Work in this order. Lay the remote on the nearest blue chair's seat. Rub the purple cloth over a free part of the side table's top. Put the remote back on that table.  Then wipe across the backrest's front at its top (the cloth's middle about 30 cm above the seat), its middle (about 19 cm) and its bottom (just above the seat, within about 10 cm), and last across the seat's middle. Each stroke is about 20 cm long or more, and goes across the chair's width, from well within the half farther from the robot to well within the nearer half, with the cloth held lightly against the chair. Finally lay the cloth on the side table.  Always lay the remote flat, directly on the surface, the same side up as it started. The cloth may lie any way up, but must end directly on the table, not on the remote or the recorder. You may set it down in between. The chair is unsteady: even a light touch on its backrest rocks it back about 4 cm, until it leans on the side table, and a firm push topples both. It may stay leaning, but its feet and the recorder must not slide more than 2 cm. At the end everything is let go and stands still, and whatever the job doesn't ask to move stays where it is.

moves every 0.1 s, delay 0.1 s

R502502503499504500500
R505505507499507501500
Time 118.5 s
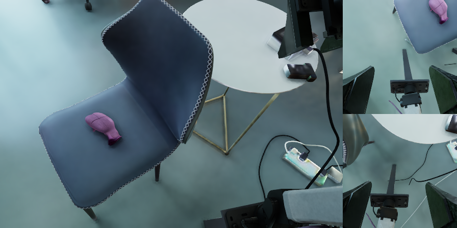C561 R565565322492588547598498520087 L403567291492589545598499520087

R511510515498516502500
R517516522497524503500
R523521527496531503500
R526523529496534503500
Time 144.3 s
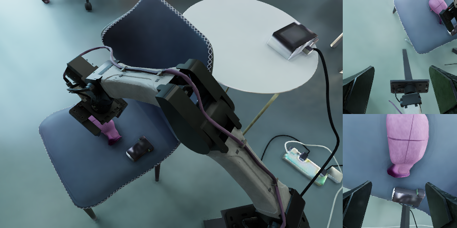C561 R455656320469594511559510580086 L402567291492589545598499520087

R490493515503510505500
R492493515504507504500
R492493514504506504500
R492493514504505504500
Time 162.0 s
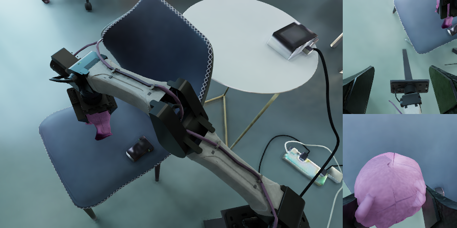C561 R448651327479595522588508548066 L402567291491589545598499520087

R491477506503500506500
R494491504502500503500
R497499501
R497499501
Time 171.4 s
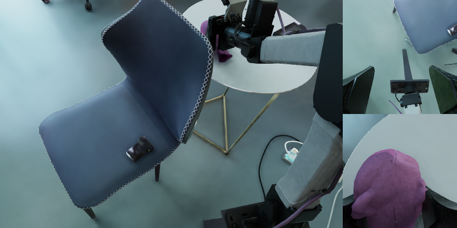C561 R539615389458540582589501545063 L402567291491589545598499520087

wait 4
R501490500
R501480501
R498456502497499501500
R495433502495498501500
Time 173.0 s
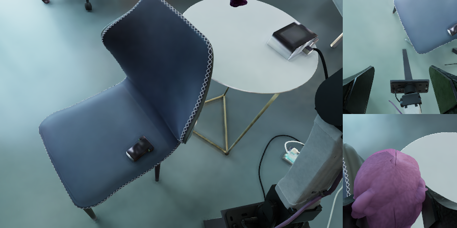C561 R534562383453550573587514546063 L402567291491589545598499520087

R456493406468492503500
R450502405469493501500
R446517409473495497500
R449519415480498493500
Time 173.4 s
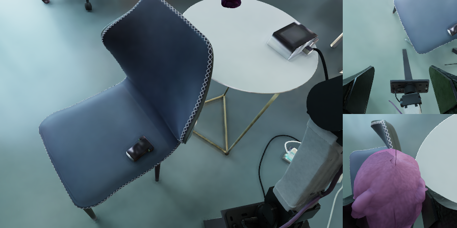C561 R516562359446566552583528549063 L402567291491589545598499520087

R455524424488501491500
R459530435494503490500
R464539446499504491500
R465541456504505492500
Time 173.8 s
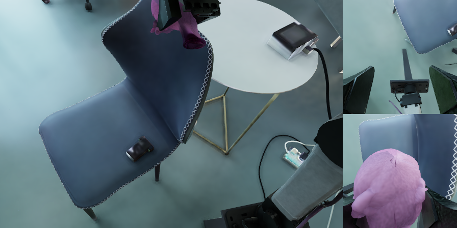C561 R499574334453579539583524551063 L402567291491589545598499520087

R467542460508505495500
R467539463510505497500
R469540465512504499500
R469540468512504500500
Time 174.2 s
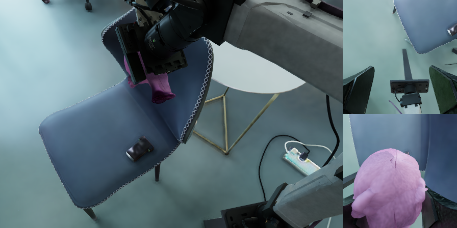C561 R487594316461583540584514553063 L402567291491589545598499520087

R468544471512504500500
R466545474511503501500
R461550480509503501500
R459560484506502499500
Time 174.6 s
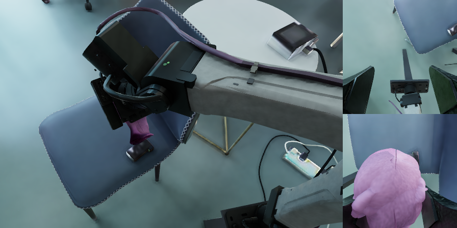C561 R476610303461580546582507557063 L402567291491589545598499520087

R458569489504502498500
R460570490503501497500
R464566493502501498500
R466562493502500499500
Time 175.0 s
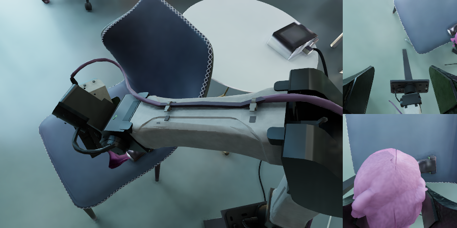C561 R464635297466582545581501558063 L402567291491589545598499520087

R468548498503500501500
R470538500503500503500
R474533504503501503500
R478534508503501502500
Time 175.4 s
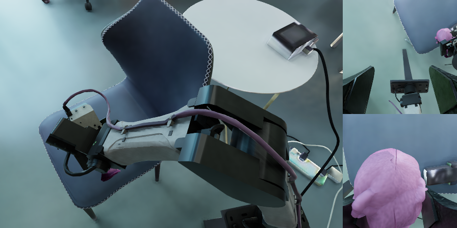C561 R455652295466583545580501560063 L402567291491589545598499520087

R480533515
R482533521
R484526524
R486521524
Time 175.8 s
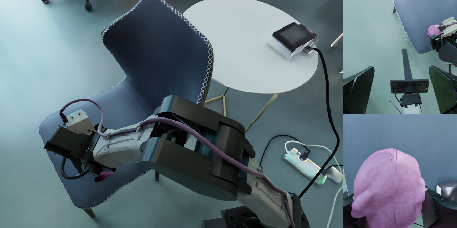C561 R448663298465582546581501559063 L402567291491589545598499520087

R489517525
R490516524
R491518522
R493519521500498497500
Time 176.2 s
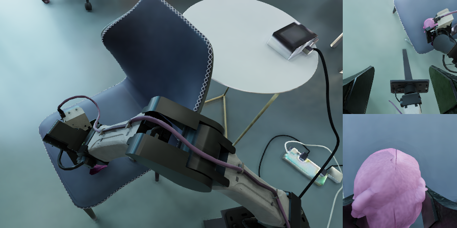C561 R442668305464580548582502558063 L402567291491589545598499520087

R496519519499498496500
R499518516499498496500
R504515509498497495500
R508513503497497494500
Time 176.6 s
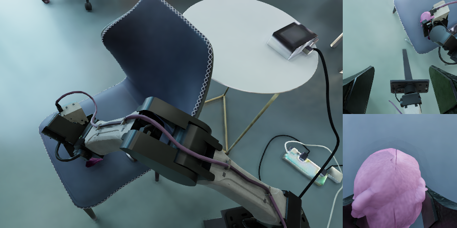C561 R438671311463578550582502557063 L402567291491589545598499520087

R510511499497497494500
R510509498497497495500
R511510498497498495500
R511510498497498495500
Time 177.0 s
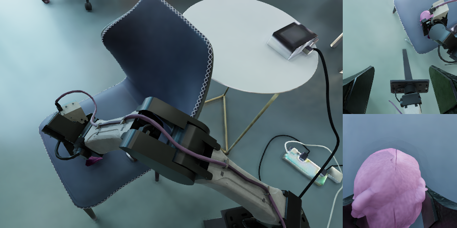C561 R438671311463579549581502558063 L402567291491589545598499520087

R510509498497498495500
R509508499498499496500
R506506499499499497500
R502502499
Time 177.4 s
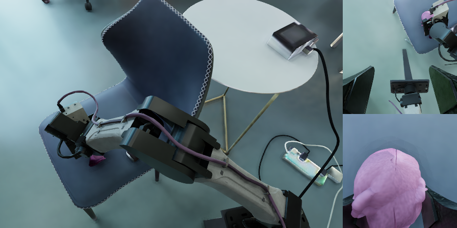C561 R440673311465581547581500559063 L402567291491589545598499520087

hold
hold
hold
hold
R499499500500500501525
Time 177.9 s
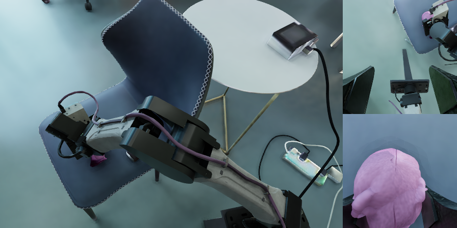C561 R441673311466581547580500559063 L402567291491589545598499520087

R499499500500500501525
R499499500500500501516
hold
hold
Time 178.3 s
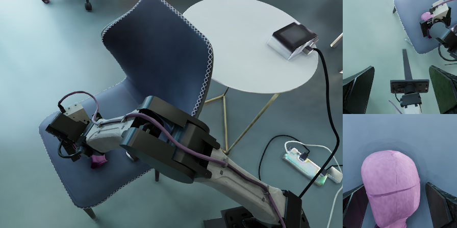C561 R441673311466581547580500559086 L402567291491589545598499520087

hold
R499489499
R500478497
R502456494
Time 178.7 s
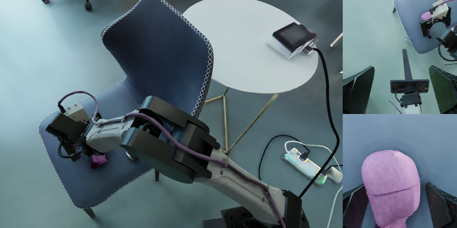C561 R441674311466582547580500559086 L402567291491589545598499520087

R505434490
R506422491500496500500
R506422492501491500500
R514442490500481497500
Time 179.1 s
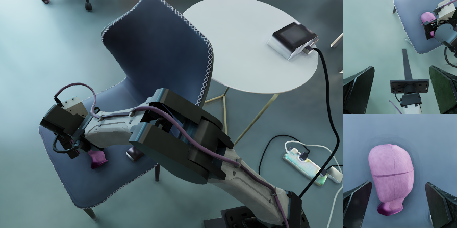C561 R442657310464581546579500561086 L402567291491589545598499520087

R525463487498474491500
R528478487498467489500
R527481491499464491500
R526481495501462493500
